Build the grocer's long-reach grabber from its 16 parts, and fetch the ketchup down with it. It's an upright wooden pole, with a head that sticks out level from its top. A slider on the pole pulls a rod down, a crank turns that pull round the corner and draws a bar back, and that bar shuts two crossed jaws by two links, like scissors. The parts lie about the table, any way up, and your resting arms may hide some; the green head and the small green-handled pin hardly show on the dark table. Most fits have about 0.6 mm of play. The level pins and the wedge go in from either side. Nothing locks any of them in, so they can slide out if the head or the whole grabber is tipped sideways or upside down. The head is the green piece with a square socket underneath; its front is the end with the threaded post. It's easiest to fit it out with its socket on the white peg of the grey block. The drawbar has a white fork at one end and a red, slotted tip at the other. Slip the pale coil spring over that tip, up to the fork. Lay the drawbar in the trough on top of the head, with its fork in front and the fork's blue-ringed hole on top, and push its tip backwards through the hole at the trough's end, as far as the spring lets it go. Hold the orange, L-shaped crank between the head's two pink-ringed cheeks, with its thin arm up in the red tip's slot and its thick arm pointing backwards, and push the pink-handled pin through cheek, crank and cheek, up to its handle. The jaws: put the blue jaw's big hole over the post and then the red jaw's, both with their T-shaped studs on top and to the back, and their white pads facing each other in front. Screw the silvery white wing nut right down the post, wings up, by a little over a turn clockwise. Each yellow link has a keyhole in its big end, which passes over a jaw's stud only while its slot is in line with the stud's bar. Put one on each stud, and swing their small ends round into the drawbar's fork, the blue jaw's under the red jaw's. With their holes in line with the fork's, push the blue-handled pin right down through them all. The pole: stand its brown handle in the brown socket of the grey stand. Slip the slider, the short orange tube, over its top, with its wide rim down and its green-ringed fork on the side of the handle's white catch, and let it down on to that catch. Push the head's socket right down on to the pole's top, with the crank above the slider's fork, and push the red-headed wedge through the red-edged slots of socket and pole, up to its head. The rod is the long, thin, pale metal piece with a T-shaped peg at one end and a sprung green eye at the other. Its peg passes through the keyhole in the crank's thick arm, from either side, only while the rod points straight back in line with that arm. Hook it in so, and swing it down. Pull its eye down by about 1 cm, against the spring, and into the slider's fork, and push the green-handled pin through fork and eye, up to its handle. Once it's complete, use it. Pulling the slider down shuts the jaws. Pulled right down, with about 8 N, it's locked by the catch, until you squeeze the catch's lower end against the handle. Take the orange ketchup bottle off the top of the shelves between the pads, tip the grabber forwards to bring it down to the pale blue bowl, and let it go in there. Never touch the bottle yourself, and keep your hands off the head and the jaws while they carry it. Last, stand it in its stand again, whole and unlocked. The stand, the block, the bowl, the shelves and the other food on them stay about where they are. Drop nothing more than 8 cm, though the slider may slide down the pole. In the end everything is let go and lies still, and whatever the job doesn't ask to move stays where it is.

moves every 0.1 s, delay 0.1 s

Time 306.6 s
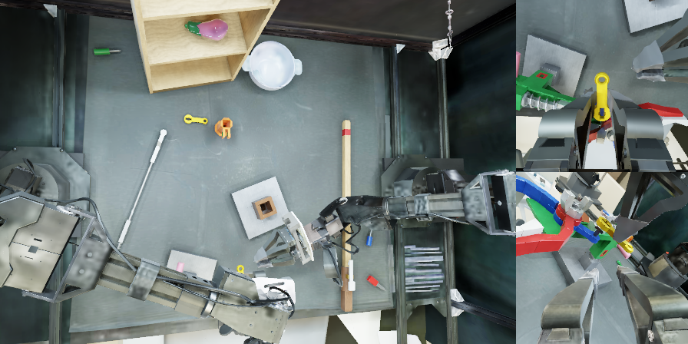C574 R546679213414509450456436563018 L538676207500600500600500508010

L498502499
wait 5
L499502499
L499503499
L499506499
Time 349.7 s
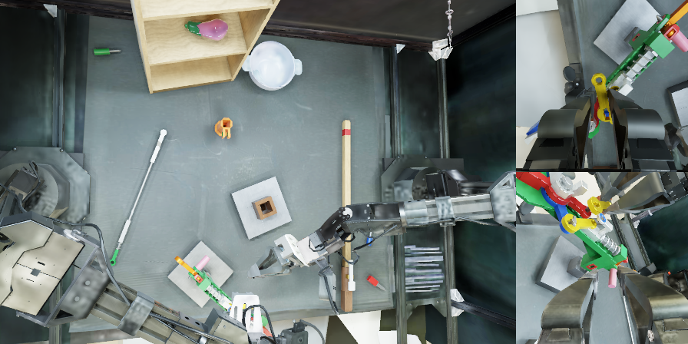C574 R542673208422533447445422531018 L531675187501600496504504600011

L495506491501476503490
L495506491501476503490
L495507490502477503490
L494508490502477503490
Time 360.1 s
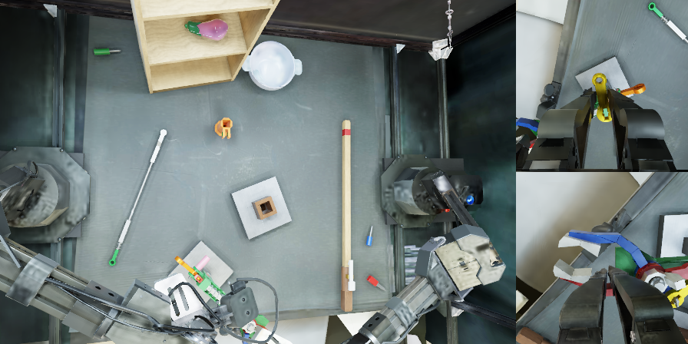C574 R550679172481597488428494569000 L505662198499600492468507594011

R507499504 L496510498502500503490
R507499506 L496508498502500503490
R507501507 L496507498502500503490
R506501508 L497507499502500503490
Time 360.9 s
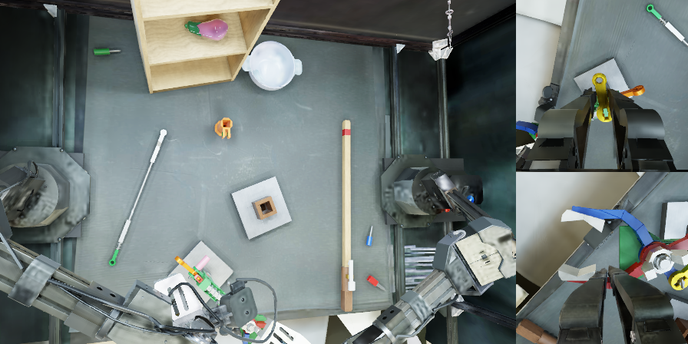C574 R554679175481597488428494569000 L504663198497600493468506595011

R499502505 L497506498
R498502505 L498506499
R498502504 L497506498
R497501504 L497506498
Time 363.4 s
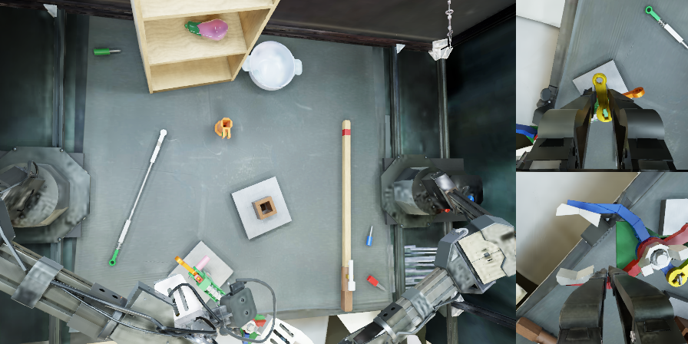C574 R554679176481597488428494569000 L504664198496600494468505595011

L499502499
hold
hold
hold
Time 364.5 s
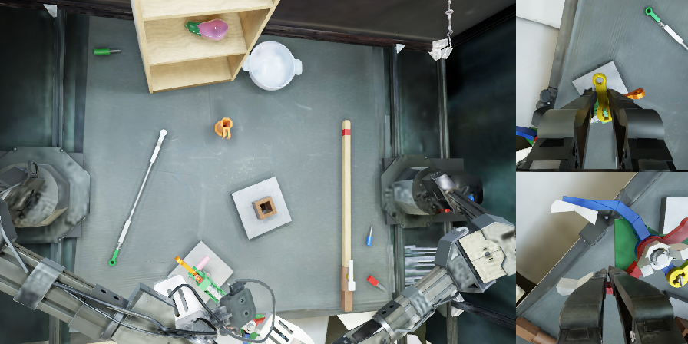C574 R554680177481598488428494569000 L504664198495600494468504595011

R503497506
R503497504
R502497503
R502497503
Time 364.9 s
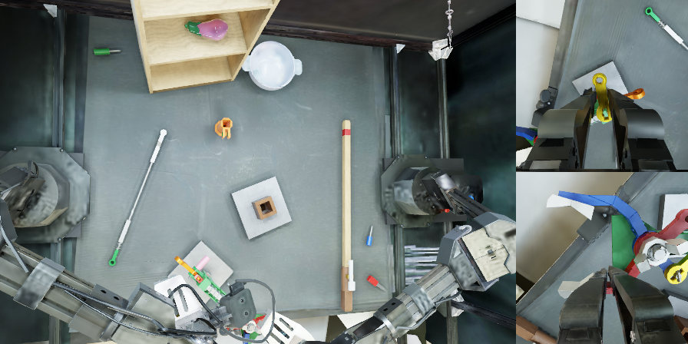C574 R555680179481597488428494569000 L504664198495600494468504595011

R502497502
R502497502
R502497502
R503498503
R502497502
R502497502
R502497502
R502497502
R502497502
R502493501
R502488500
R502475499
R501465498
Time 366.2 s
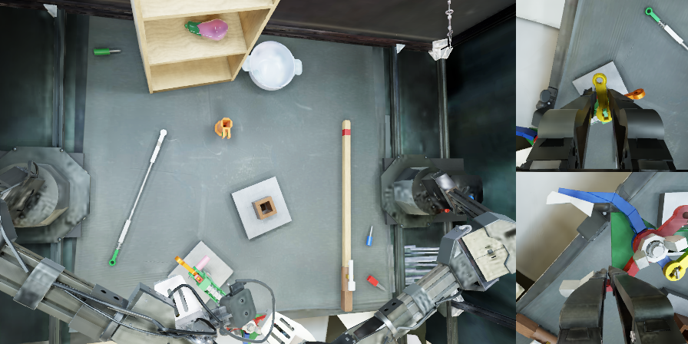C574 R555680179482598489428494569000 L504664198495600494468504595011

R501460496497499502500
R501460495495498503500
R501458494493498505500
R501457495492498506500
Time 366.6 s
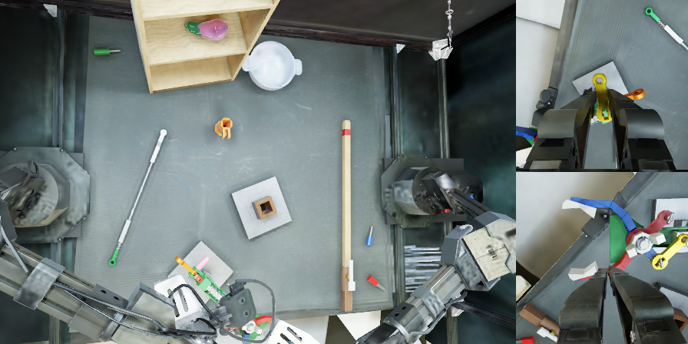C574 R555668178481597486427495568000 L504664198495600494468504595011

R501458495492498507500
R502459496492498506500
R503458495492498506500
R503458496491498507500
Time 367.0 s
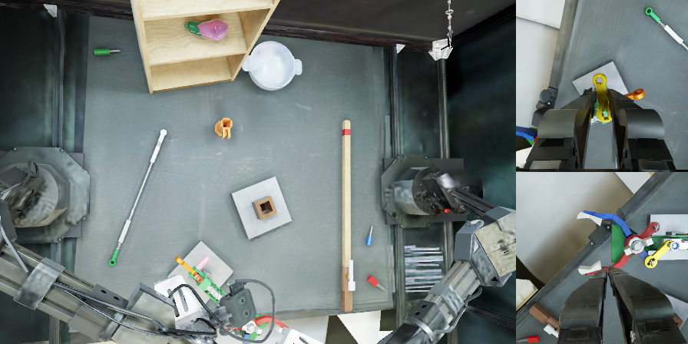C574 R555656176475594477425497566000 L504664198495600494468504595011

R504458497491498507500
R504458497492498507500
R505459497492497507500
R506459497492497507500
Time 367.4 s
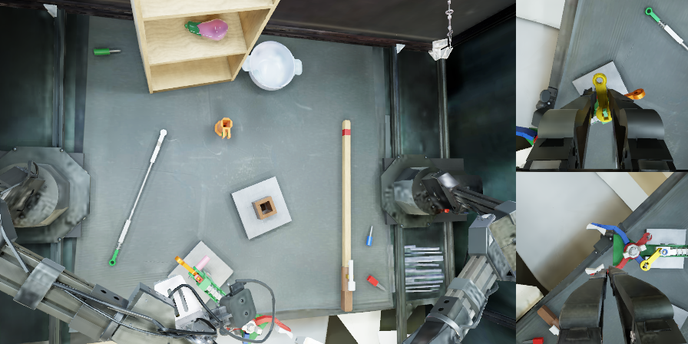C574 R555645174471590469424498565000 L504664198495600494468504595011

R508454499491497507500
R510449500490497508500
R513448508486498505500
R514449516483499503500
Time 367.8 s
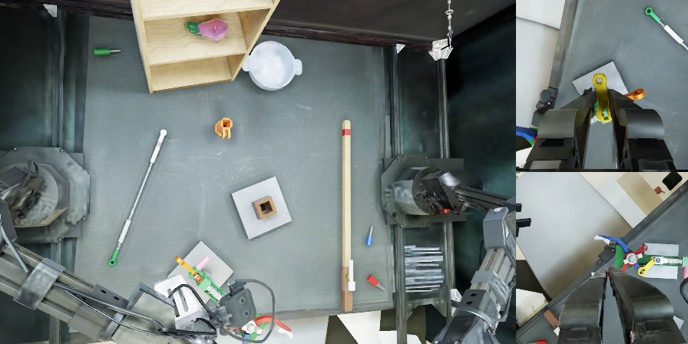C574 R558630174465583457421499561000 L504664198495600494468504595011

R509479527484503494500 L495493492498504500490
R504510533487507486500 L490487484497509500490
R500531529492508483500 L487477469495515500490
R499537522494507483500 L487470459494519500490
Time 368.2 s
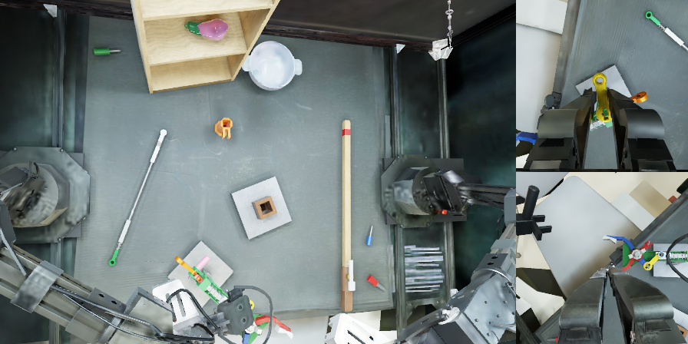C574 R561622181468577445423513563000 L502663196494600494471504596011

R501535515496506485500 L506480458496513500490
R501534513497506486500 L525490462497506500490
R502534513498506487500 L544505474500497500490
R502535513498506487500 L554514483501492499490
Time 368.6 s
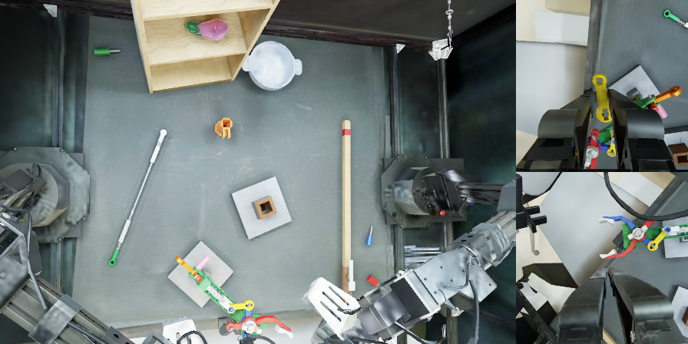C574 R560633189477579444432528568000 L503658183492599491487508599011

R502535513497507487500 L557520492502488498490
R502536513497507486500 L555521497502487497490
R503537513496508485500 L543517500501490497490
R503538514496508485500 L532514501501493498490
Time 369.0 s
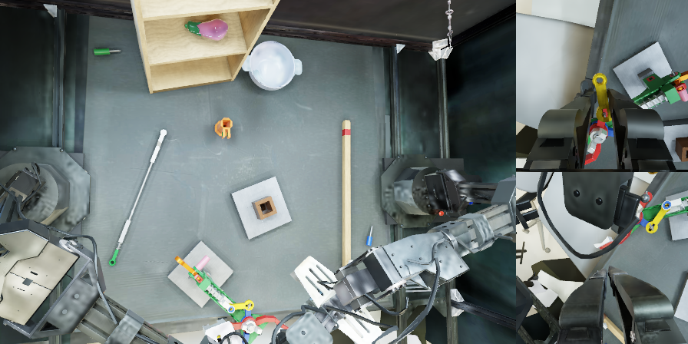C574 R561643194484581443442538572000 L520666178492599494476504597011

R505540514495509484500 L519508500500496498490
R506540514494510483500 L511504501499497498490
R506541514493512482500 L507498501498498497490
R506542512491514482500 L505496502
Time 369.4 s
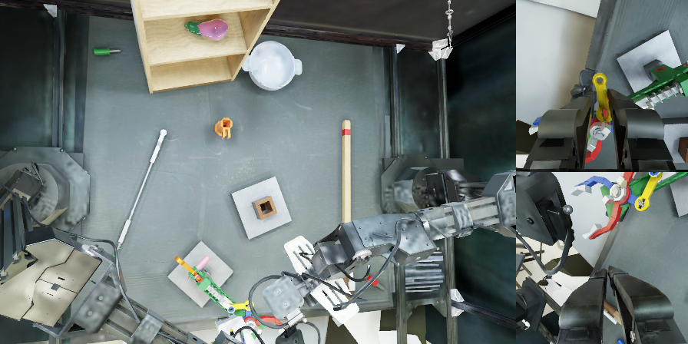C574 R562656200492579440459553575000 L527673178493600495472503596011

R500540508486518482500 L503496503
R494537504482522481500 L503495504
R476525496476527485500 L502495504
R461513489473530489500 L502494504
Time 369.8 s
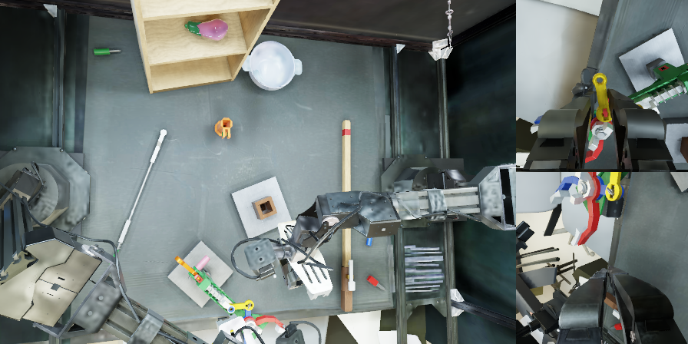C574 R561667202493572431484568572000 L528673177494600494472504596011

R459505488476527493500 L502494504
R464500490481522496500 L502493504
R480501494489513497500 L502494504
R493503498494506497500 L503493504
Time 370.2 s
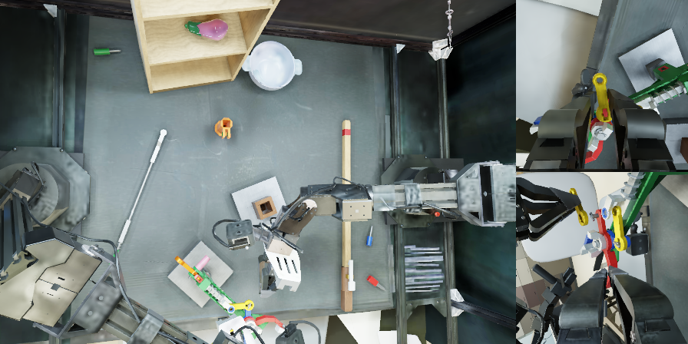C574 R546667198472550418510586550000 L528673177494600494472504596011

R501506499498501497500 L503493504
R502506499 L503493504
R503507499 L503493504
R502506499 L503493504
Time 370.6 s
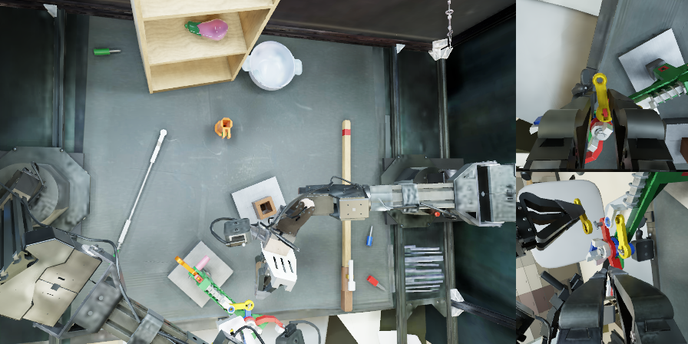C574 R545667198470548418513587547000 L528673178494600494471504596011

R503506499 L503493504
R503506499 L503493504
R502505499 L503493504
R502504499 L502493503
R502505499 L501494502
R502505499 L500494501
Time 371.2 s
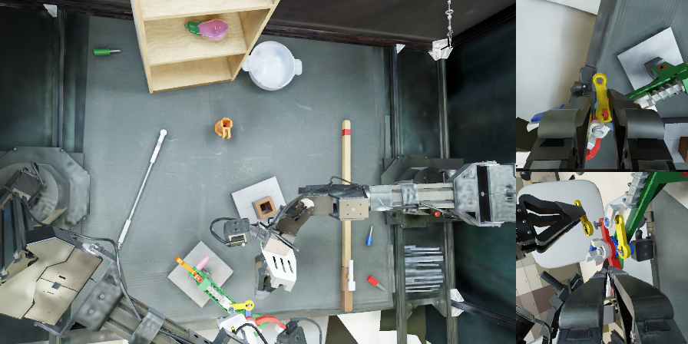C574 R545667198470549418513587547000 L528673178494600494471504595011

R502505499 L500494500
R502505499 L500494500
R502505499 L499494500
R502503499 L500494500
R502503500 L500494500
R502502500 L500494500
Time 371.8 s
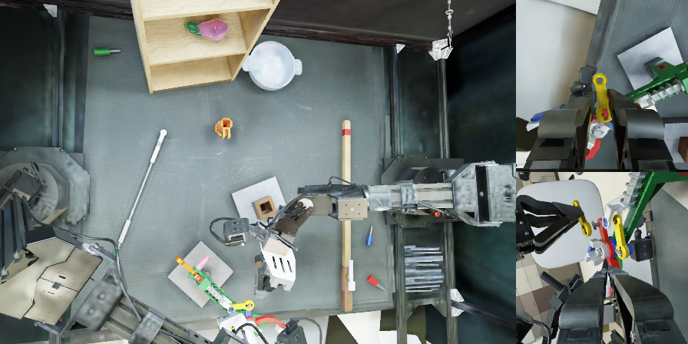C574 R545668198471549418514587547000 L529673178494600494470504595011

R502502500 L500494500
R502502500 L500494500
R502502500 L500494500
R501502500 L500494500
R501502500 L500494500
R502502499 L500494500
R501502500 L500494500
R501502500 L500494500
R501502500 L500494500
R501502500 L499495500501500500490
R501502500 L499495499502500500490
R501502500 L499496498502500500490
L499500496502500500490
L499504495
